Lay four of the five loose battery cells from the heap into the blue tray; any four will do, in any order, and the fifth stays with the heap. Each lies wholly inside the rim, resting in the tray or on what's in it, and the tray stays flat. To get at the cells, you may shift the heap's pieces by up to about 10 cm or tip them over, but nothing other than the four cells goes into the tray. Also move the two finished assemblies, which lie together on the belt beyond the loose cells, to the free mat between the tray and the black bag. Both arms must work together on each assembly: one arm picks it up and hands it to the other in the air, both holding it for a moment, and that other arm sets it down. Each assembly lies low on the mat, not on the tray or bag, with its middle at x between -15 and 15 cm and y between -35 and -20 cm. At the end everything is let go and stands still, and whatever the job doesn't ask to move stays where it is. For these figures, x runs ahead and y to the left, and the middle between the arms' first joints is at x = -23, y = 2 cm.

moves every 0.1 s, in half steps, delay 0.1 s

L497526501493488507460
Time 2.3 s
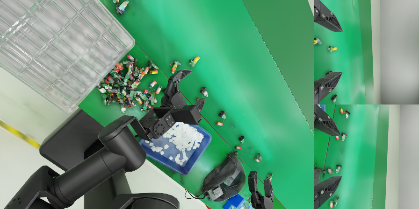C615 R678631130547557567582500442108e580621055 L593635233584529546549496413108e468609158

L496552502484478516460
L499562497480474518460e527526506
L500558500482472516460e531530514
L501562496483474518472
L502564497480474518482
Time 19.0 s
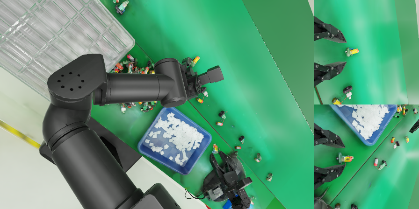C615 R658681129496576564600500506052e599602032 L611680246558576529545500411058e495606227

R501446481 L525540517501506503500
R501448481 L527534511
R501450481 L525534510
R499470487 L515518506500502500460
R499490494 L506506502500500500460
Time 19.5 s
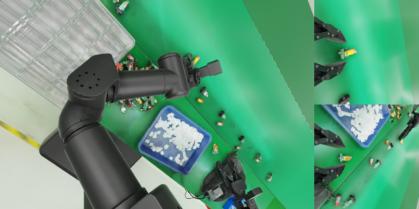C615 R659671126496576564600500506052e598598029 L615687249558576528543500410050e500608227

L501500498500500500460
L501500498500500500466
L501500498500500500466
L499500497500500500466
L499476497
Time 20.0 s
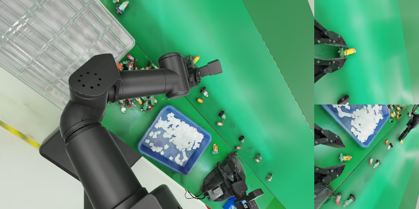C615 R658671125496577564600500506052e597598029 L615687249558577528544500410035e500608227

L501456498
L502448504
L504466505
L502474504
L501474503
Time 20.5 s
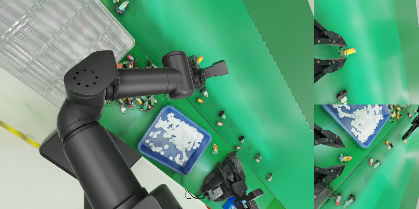C615 R658671125496577564600500506052e597598029 L615679248558577528543500410035e499606229

L501470506
L502476504
L501480503
L501482503
L502482504
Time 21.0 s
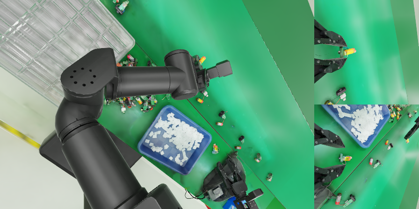C615 R658671125496577564600500506052e597598029 L615674248558577528543500410035e499605230

L502484504
L502484504
L501490503
L501494503
L501496503
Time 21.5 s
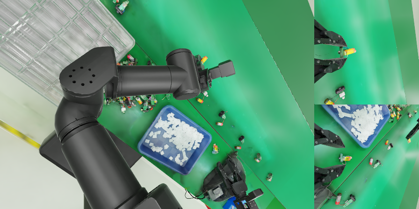C615 R658671125496577564600500506052e598598029 L616672249558576528543500410035e499604230

L501496503
L501496503
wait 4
R498496525500490500492 L511500476500514500490
R495494550500480500492 L520498453500528500490
R497490565501474498493 L526498438500536500490
